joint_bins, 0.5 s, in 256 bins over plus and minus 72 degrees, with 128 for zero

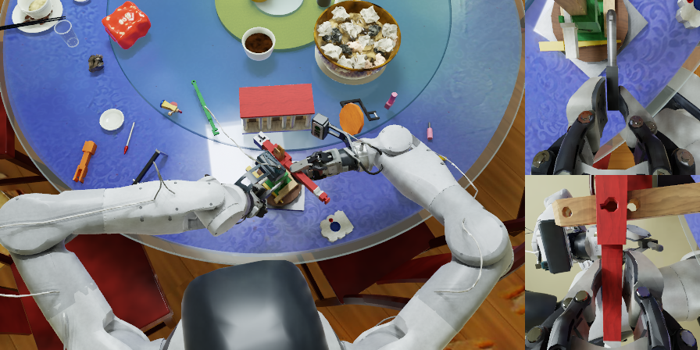R joints -160 49 131 -77 111 -20 78, 424 -85 211, -21 98 -6, -9 -8 -99, 19. L joints -18 -56 12 -120 -21 32 -46, 370 -8 156, 33 -38 -86, -74 -67 1, 10. Camera 58 -22 1139, 36 1 -93, 1 -100 -1

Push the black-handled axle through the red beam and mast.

126 129 128 129 128 127 128 0 128 128 128 128 128 128 128 0
